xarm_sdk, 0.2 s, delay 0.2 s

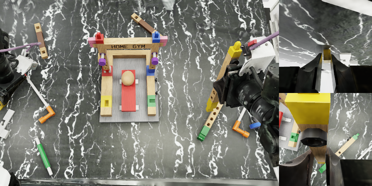R 308 -235 232, 78 28 -56, 26 -96 -11, 20. L 303 422 18, -22 12 -97, -48 -88 0, 12. Camera 61 -27 803, 34 0 -94, 4 -100 2
right.set_servo_cartesian([307.8, -235.0, 232.0, -169.1, -55.0, 6.3])
right.set_gripper_position(189)
left.set_servo_cartesian([303.1, 421.7, 18.3, -179.8, 14.5, -28.8])
left.set_gripper_position(117)

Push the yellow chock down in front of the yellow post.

right.set_gripper_position(70)
left.set_servo_cartesian([302.9, 415.0, 48.0, -179.4, 13.7, -27.8])
left.set_gripper_position(0)
